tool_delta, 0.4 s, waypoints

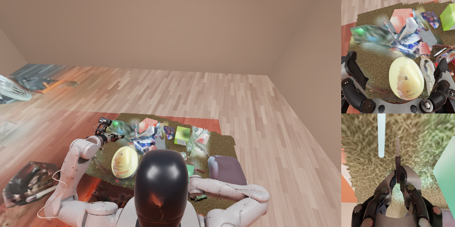R 170 1133 244, 0 100 0, 2 0 100, 6. L -346 758 521, 26 57 78, 95 2 -32, 121. Camera 1146, 2 73 68, 100 -2 0

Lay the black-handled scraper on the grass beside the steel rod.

R500500501500500500494
